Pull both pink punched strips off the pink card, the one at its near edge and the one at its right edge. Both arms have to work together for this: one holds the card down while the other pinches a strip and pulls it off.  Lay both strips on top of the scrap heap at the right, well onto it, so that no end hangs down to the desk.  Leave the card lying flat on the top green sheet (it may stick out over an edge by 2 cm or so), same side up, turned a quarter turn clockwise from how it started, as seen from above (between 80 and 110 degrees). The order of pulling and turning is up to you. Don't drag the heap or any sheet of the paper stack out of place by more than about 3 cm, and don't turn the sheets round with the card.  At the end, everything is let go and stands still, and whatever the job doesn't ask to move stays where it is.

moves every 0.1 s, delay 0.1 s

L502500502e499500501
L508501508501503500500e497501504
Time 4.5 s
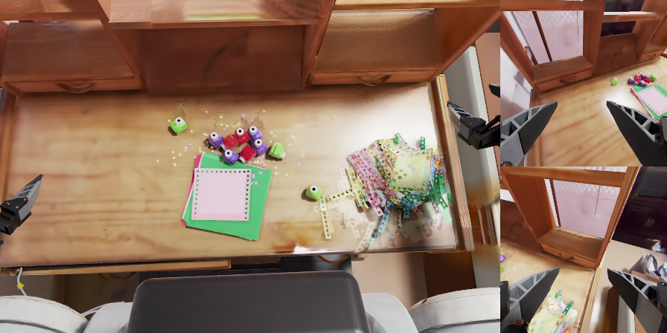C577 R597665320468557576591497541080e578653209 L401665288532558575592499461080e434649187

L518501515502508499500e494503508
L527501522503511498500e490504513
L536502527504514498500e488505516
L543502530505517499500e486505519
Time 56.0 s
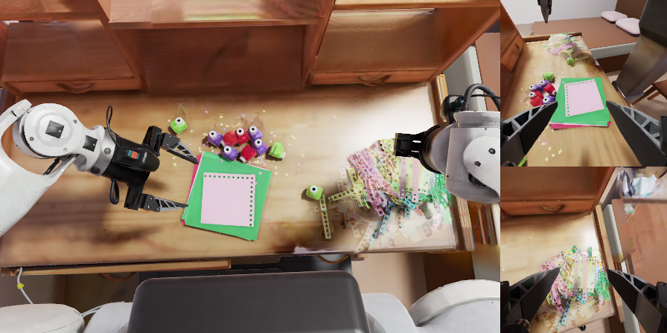C577 R580677299517593531598487486079e619604221 L471683284573566482475500403079e387623228

hold
hold
hold
hold
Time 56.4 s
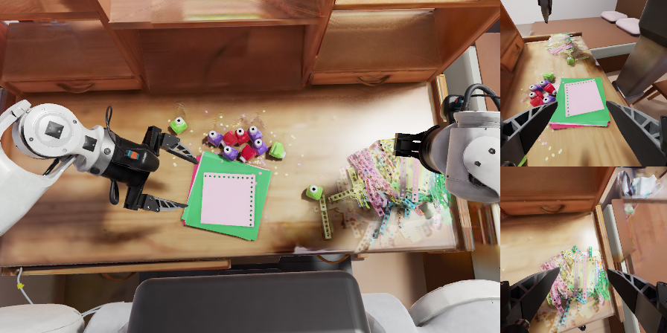C577 R580677299517593531598487486079e619604221 L471683285573566482476501403079e387623228

hold
hold
hold
hold
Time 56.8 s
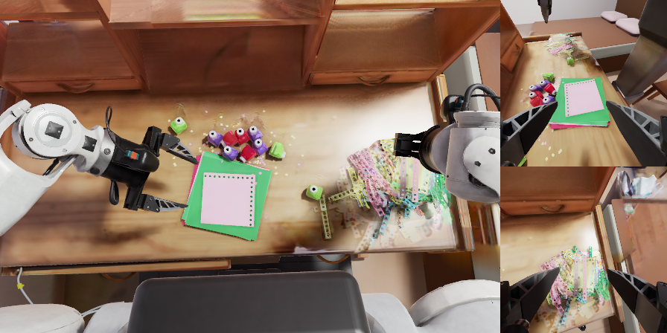C577 R580677299517593531598487486079e619604221 L471683284573566482476501403079e387623228

hold
hold
hold
hold
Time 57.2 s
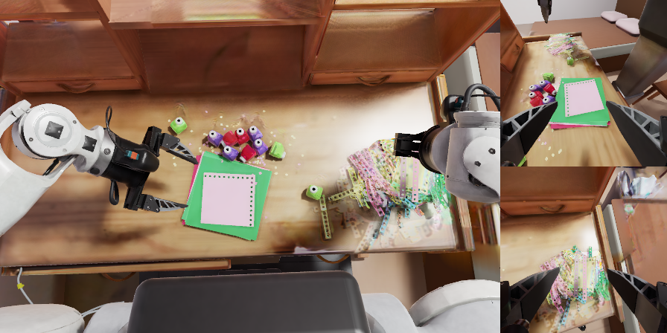C577 R580677299517593531598487486079e619604221 L471683284573566482476501403079e387623228

done
